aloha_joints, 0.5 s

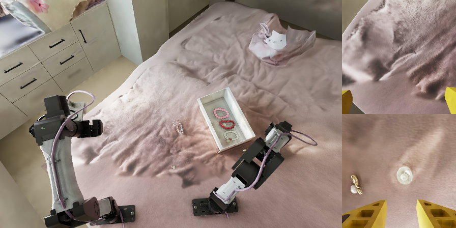R joints -51 101 69 -55 0 1, 201 -483 55, 3 -5 -100, -79 -61 1, 31. L joints 14 78 101 -84 6 12, 280 281 306, 48 1 -88, 1 -100 -1, 94. Camera -117 -39 979, 54 -3 -84, -8 -100 -2
[0.240, 1.370, 1.757, -1.467, 0.097, 0.201, 1.00, -0.896, 1.764, 1.210, -0.962, 0.007, 0.018, 0.32]

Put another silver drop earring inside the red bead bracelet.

[0.240, 1.370, 1.757, -1.467, 0.097, 0.201, 1.00, -0.905, 1.894, 1.289, -0.946, 0.006, -0.087, 0.33]
